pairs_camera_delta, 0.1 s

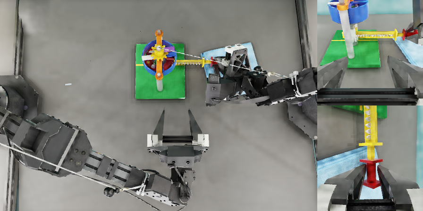R 167 -124 803, -41 -50 76, -2 -83 -55, 13. L 48 22 727, 0 -94 35, 100 0 -1, 60. Camera 805, -3 -20 -98

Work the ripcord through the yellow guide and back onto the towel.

R: position x=-17 y=+0 z=+0 rotation rx=-0.1 ry=-0.1 rz=+0.0 grip=-13 | L: position x=+0 y=+0 z=+0 grip=+1
